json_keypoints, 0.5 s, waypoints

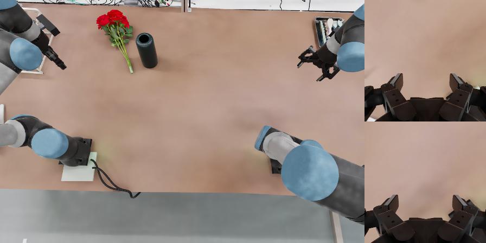R 327 -527 306, -3 1 -100, -66 -75 1, 85. L 330 525 321, -2 -1 -100, -66 -75 2, 74. Camera -145 -18 1018, 31 1 -95, 4 -100 0
{"right": {"points": [331.0, -528.6, 426.3, 362.2, -487.7, 305.9, 292.6, -566.3, 306.9]}, "left": {"points": [331.8, 526.9, 440.9, 299.1, 490.1, 321.8, 360.6, 560.7, 320.0]}}

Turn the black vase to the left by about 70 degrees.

{"left": {"points": [418.2, 418.9, 437.9, 414.9, 405.5, 318.1, 418.8, 429.6, 317.8]}}
